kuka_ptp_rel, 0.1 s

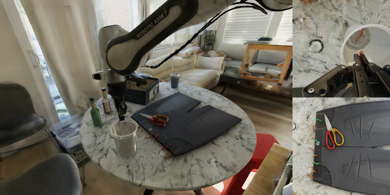R joints 9 27 20 -100 -10 125 -45, 581 302 169, -2 1 -100, -98 22 2, 7. Camera 112 516 515, 72 -53 -45, -61 -79 -3

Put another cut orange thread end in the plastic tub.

PTP_REL {A1 0.13, A2 0.19, A3 0.03, A4 -0.42, A5 -0.06, A6 0.57, A7 -0.11}
GRIP(0.0)
